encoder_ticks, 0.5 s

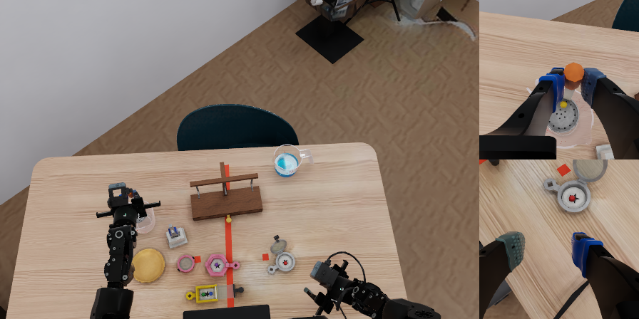R joints 12 88 -70 95 41 14 24, 165 -221 122, 37 53 -76, 80 -60 -2, 45. L joints -23 -33 14 79 -36 13 34, 421 264 195, 81 12 -57, 14 -99 -1, 17. Camera -29 -26 1299, 44 -2 -90, -6 -100 -1
2187,3044,1250,3130,2512,2206,2324,45,1790,1677,2206,2950,1643,2192,2430,17

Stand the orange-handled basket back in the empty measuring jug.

2187,3044,1250,3130,2512,2206,2324,44,1794,1728,2230,2826,1661,2155,2320,0
